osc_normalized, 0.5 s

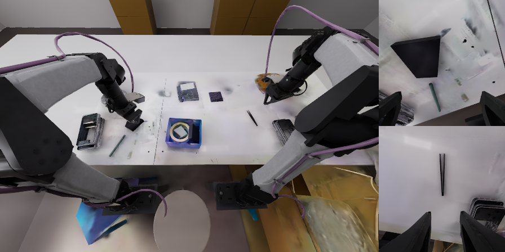R 366 -395 153, 0 -1 -100, 26 -97 1, 31. L 324 254 110, -8 5 -100, -56 -83 1, 88. Camera 53 -6 550, 44 -3 -90, -3 -100 2

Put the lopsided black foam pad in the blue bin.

[0.000, 0.000, 0.000, 0.000, 0.000, 0.000, 0.31, 0.027, 0.129, -0.275, -0.017, -0.033, 0.188, -0.97]
